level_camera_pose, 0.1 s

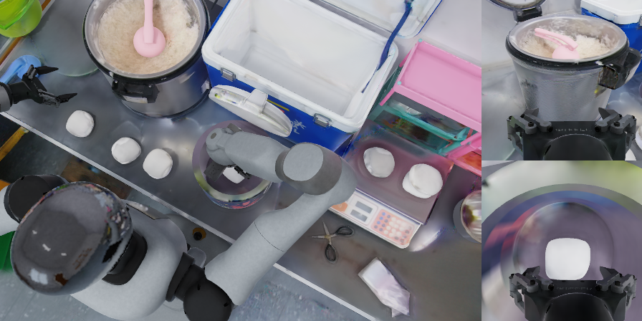R -18 1321 335, 6 99 9, -78 0 63, 101. L -508 1110 539, 64 58 51, 63 -1 -78, 102. Camera 1397, 0 97 26, 100 0 0
R496830334506599509422500563101 L373777385564558551563499422102

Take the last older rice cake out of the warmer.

R496839334507599508423500563101
